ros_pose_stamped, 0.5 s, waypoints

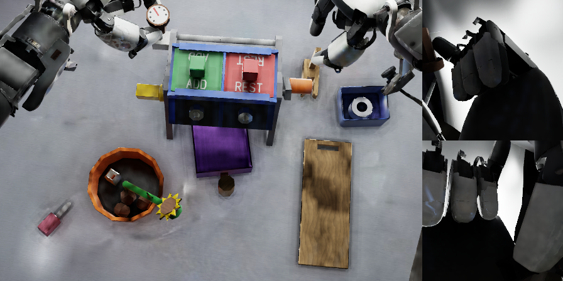R 615 -94 105, -18 81 -56, -98 -14 11, 31, tips 44 101 68, 46 45 74, 27 74 5, 40 74 -9, 51 73 -27. L 602 141 146, 4 -98 -19, 100 4 0, 17, tips 36 -94 68, 35 -50 69, 12 -75 5, 24 -76 -10, 38 -78 -26. Camera 229 24 890, 27 3 -96, 11 -99 0
right_pose: {position: {x: 0.6152, y: -0.0935, z: 0.1055}, orientation: {x: -0.653, y: 0.596, z: 0.382, w: 0.268}}
right_gripper: {position: 0.0307}
right_thumb: {thumb_x: 0.0439, thumb_y: 0.1014, thumb_z: 0.0682}
right_index: {index_x: 0.0457, index_y: 0.0449, index_z: 0.0740}
right_middle: {middle_x: 0.0269, middle_y: 0.0744, middle_z: 0.0046}
right_ring: {ring_x: 0.0402, ring_y: 0.0742, ring_z: -0.0089}
right_little: {little_x: 0.0513, little_y: 0.0729, little_z: -0.0270}
left_pose: {position: {x: 0.6018, y: 0.1411, z: 0.1463}, orientation: {x: 0.535, y: 0.558, z: -0.440, w: 0.458}}
left_gripper: {position: 0.0169}
left_thumb: {thumb_x: 0.0359, thumb_y: -0.0940, thumb_z: 0.0677}
left_index: {index_x: 0.0348, index_y: -0.0499, index_z: 0.0692}
left_middle: {middle_x: 0.0123, middle_y: -0.0746, middle_z: 0.0049}
left_ring: {ring_x: 0.0242, ring_y: -0.0764, ring_z: -0.0097}
left_little: {little_x: 0.0380, little_y: -0.0775, little_z: -0.0259}

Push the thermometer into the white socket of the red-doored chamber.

right_pose: {position: {x: 0.6151, y: -0.0934, z: 0.1054}, orientation: {x: -0.653, y: 0.596, z: 0.382, w: 0.268}}
right_gripper: {position: 0.0273}
right_index: {index_x: 0.0457, index_y: 0.0442, index_z: 0.0742}
right_ring: {ring_x: 0.0402, ring_y: 0.0742, ring_z: -0.0090}
left_pose: {position: {x: 0.6030, y: 0.1400, z: 0.1988}, orientation: {x: 0.525, y: 0.533, z: -0.445, w: 0.492}}
left_gripper: {position: 0.0000}
